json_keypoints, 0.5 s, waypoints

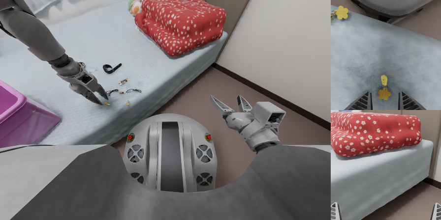R 287 -258 121, 94 0 -34, 0 -100 1, 119. L 331 385 35, 0 0 -100, -87 49 0, 34. Base. Head 0 62. Camera 35 25 482, 46 0 -89, 0 -100 0
{"right": {"points": [174.3, -257.6, 161.8, 286.8, -188.0, 120.1, 287.3, -327.1, 121.3]}, "left": {"points": [331.5, 385.1, 155.1, 307.6, 398.6, 35.2, 354.6, 372.4, 35.0]}, "base": [0.0, 0.0, 0.000], "head": [0.000, 1.086]}

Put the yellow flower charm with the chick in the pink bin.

{"right": {"points": [174.3, -257.6, 161.7, 286.8, -188.0, 120.0, 287.3, -327.1, 121.2]}, "left": {"points": [330.9, 385.1, 141.1, 307.3, 398.2, 21.1, 354.3, 372.1, 21.1]}, "head": [0.000, 1.083]}
